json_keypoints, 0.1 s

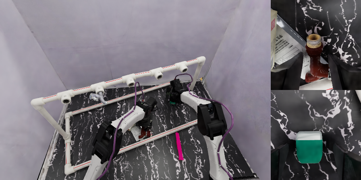R 568 -254 21, 61 -16 -78, -25 -97 0, 80. L 367 -6 22, 24 -5 -97, -24 -97 -1, 46. Camera -41 55 844, 67 -3 -74, -7 -100 -3
{"right": {"points": [494.7, -234.8, 114.3, 580.0, -205.6, 20.7, 555.1, -302.2, 21.0]}, "left": {"points": [337.8, -0.2, 138.1, 359.0, -38.2, 21.5, 374.9, 25.7, 22.2]}}

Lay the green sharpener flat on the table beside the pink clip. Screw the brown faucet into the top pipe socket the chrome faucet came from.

{"right": {"points": [494.8, -234.7, 114.4, 579.5, -207.5, 20.7, 555.6, -300.4, 21.2]}, "left": {"points": [337.8, -0.2, 138.1, 359.5, -36.0, 21.6, 374.3, 23.5, 22.2]}}
